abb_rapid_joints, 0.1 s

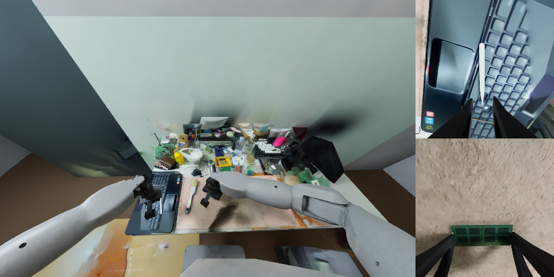R joints -45 -28 87 95 39 -13 76, 415 27 19, 0 1 -100, 54 84 0, 66. L joints -2 69 -31 -117 -46 -32 70, 356 342 98, -1 -1 -100, -31 95 0, 24. Torso joints -205. Base. Camera 157 59 801, 69 0 -72, 0 -100 0
T_ROB_R: MoveAbsJ [-44.9,-27.8,86.5,95.1,39.2,-13.5,76.0], vmax, fine, tool0;
T_ROB_R: g_MoveTo 65.9;
T_ROB_L: MoveAbsJ [-1.5,69.0,-31.5,-117.5,-45.9,-31.7,69.9], vmax, fine, tool0;
T_ROB_L: g_MoveTo 23.6;
Set_torso [-205.0];
Set_base [0.0,0.0,0.0];

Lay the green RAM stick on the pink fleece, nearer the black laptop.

T_ROB_R: MoveAbsJ [-44.9,-27.8,86.5,95.0,39.3,-13.5,76.0], vmax, fine, tool0;
T_ROB_R: g_MoveTo 80.2;
T_ROB_L: g_MoveTo 23.7;
